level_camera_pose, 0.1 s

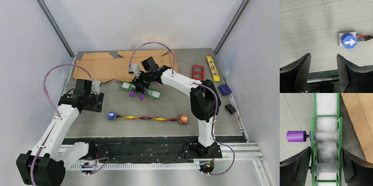R -15 760 489, -62 75 23, 37 2 93, 54. L -254 728 331, 7 89 45, 99 1 -16, 51. Camera 853, -1 87 50, 100 2 0
R496690372438575523537502593054 L437682333507589545599501484051

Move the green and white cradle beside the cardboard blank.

R484685372430571511517502598013 L437682333507589545599501484050
